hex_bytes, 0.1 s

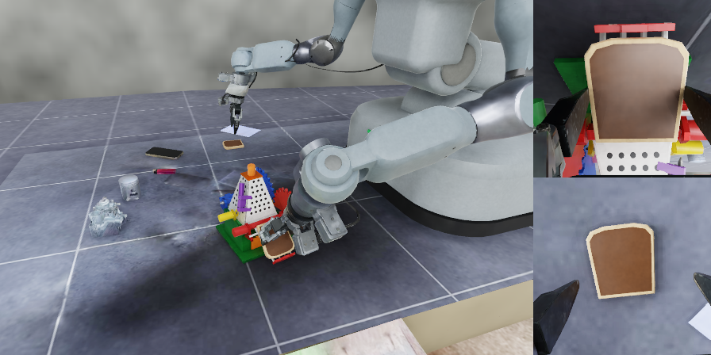R -145 516 1387, -17 99 -4, -22 0 97, 96. L 25 508 630, -27 84 47, -86 0 -50, 75. Camera 584, 0 48 88, 100 0 0

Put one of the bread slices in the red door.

8008008008008008000C87FA80080180980980D1B0
